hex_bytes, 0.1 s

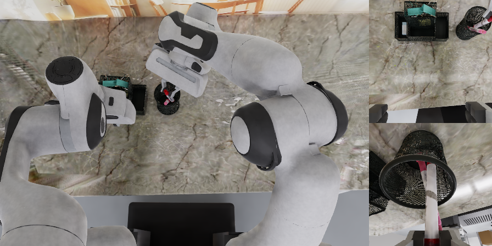R -47 977 439, -39 68 -62, 84 -1 -54, 14. L -220 834 288, 0 100 -2, 100 0 -4, 75. Camera 1126, 0 95 32, 100 0 0

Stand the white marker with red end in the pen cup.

83B7FE822800800800E31800800800800800800002
